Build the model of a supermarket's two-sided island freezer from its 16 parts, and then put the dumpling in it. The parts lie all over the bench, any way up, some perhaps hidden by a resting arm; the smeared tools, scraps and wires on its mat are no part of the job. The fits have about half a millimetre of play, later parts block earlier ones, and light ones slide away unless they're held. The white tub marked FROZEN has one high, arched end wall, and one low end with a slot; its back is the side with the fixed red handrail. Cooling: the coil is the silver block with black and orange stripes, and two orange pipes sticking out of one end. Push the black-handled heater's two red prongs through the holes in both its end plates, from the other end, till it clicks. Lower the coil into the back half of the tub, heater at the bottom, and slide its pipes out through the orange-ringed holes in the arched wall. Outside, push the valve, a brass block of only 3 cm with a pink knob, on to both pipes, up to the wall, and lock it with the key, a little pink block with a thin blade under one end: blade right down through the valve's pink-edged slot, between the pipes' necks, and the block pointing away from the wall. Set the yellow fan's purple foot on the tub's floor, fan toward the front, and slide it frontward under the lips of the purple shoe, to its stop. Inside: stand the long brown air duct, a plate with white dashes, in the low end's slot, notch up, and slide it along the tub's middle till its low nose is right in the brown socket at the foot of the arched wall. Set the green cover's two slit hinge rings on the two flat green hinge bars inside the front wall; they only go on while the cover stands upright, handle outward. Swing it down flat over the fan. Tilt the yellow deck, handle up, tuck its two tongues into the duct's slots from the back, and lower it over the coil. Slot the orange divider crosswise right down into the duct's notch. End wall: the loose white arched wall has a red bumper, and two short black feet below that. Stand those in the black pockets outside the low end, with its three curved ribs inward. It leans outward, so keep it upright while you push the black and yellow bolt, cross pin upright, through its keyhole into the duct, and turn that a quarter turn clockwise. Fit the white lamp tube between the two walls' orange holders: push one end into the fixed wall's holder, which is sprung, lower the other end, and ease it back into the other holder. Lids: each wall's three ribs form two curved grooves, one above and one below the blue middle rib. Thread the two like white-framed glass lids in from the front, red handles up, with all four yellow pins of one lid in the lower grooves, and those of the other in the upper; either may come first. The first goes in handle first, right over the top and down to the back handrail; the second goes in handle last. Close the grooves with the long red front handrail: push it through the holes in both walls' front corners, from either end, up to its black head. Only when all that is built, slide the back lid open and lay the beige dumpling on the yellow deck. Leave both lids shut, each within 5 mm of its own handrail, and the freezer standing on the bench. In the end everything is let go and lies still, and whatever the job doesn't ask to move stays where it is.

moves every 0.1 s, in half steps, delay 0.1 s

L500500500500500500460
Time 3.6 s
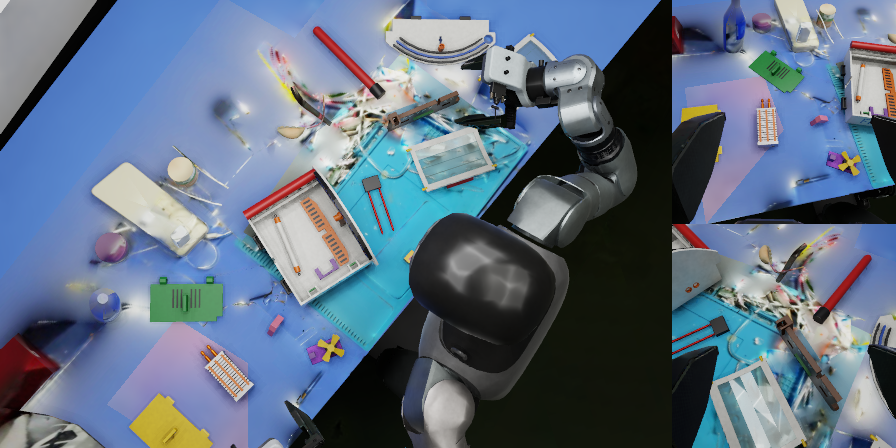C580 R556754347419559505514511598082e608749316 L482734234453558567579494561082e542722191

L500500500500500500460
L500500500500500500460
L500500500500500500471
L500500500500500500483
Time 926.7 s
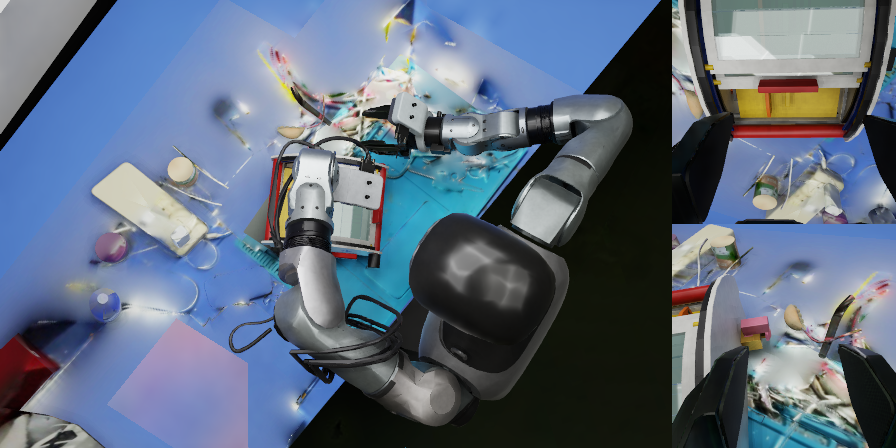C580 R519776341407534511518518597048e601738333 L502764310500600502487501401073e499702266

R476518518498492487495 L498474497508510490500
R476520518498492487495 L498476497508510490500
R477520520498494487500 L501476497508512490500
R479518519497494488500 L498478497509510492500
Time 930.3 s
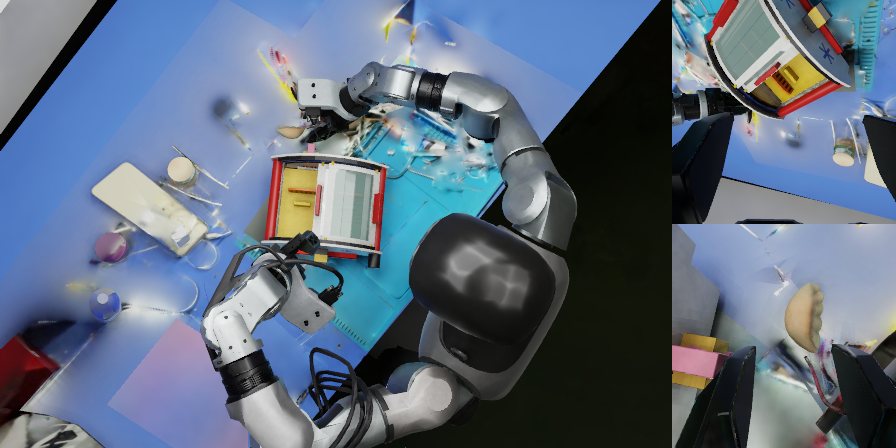C580 R496794348434571476493526596040e561741339 L491747286515591539428537442073e491706230

R492484513 L499506488502504503500
R492484513 L498506489
R492484513 L499506491499504503500
R492484513 L499506491
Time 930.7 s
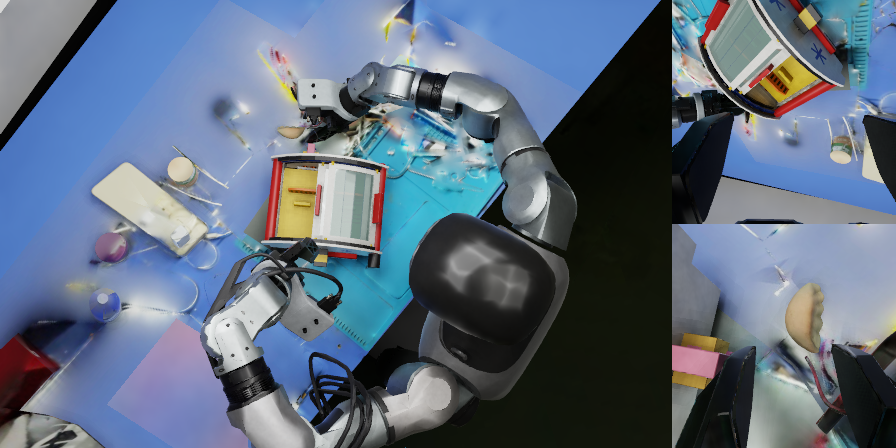C580 R496794348434571476493526596040e561741339 L491748284514591539426536443073e491707229

R492484513 L499504491501502502500
R492486510 L499504491501502502500
R492486510 L502504492501504502500
R492486510 L502506492501504502500
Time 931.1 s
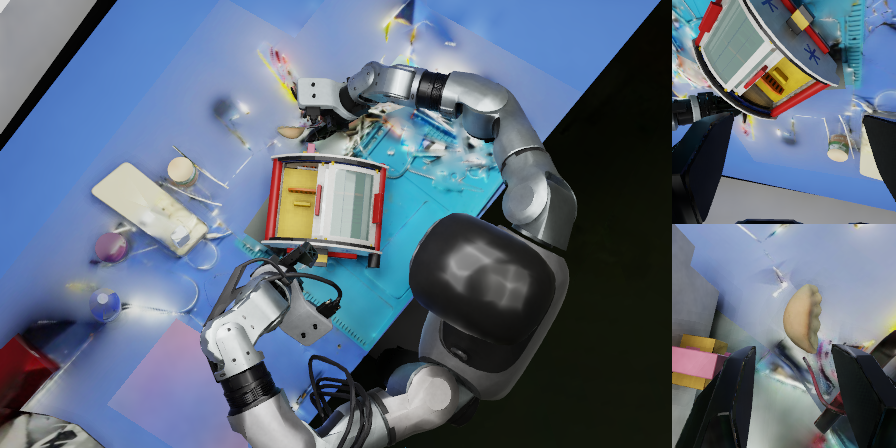C580 R496794348434571476493526596040e561741339 L490749283512591539425534444073e491707227

R492488510 L499506491
R492488510 L499504491501502502500
R492488510 L499504491499502503500
R492486510 L499504491
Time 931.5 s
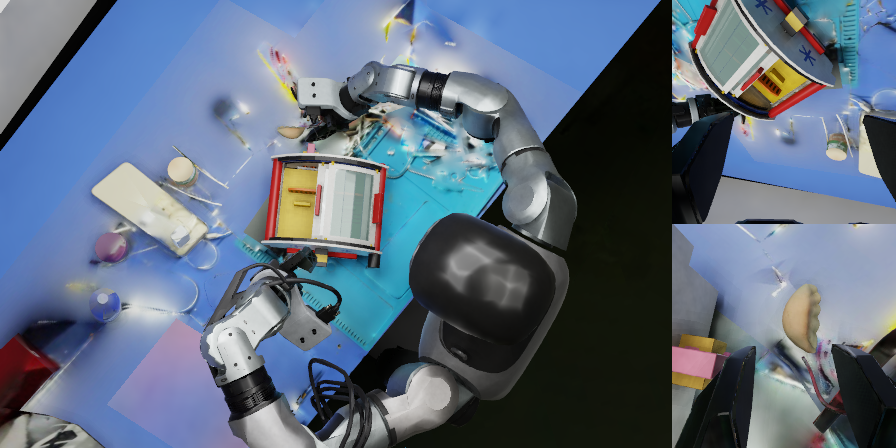C580 R496794348434571477494526596040e561741339 L489749281511591540423533445073e492708226

R492486510 L500504493501502502500
R494490509 L501504494
R496492508 L503504498
R496492508
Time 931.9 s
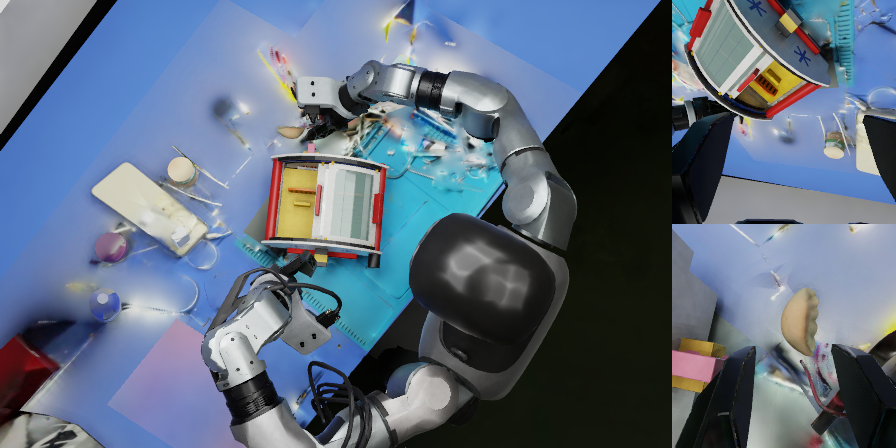C580 R496793349434571477494525597040e561741339 L489749280509591540422532446073e492708225

R494492506
R494492506
R494492506
R496492505
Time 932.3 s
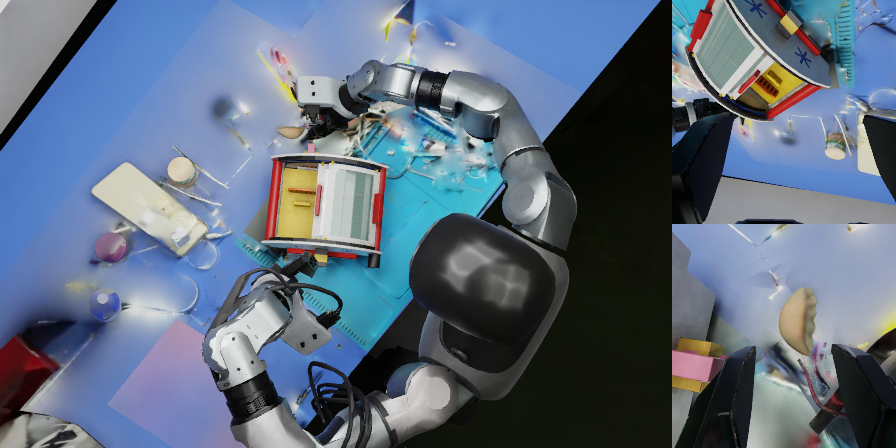C580 R496793349434571477494525597040e561741339 L489750280510591540422532446073e492708225

R495492503
R495492503
R496492505
R496492505
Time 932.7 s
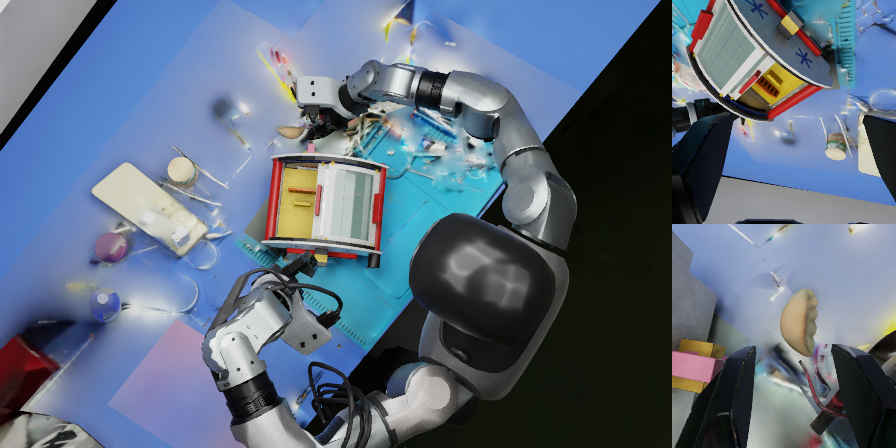C580 R496793349433571477494525597040e561741339 L490750280510591540422532446073e492708225

R496494505
R496494505
R498496504
R499498503
R500500500500500500500
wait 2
R498498504
R498498504
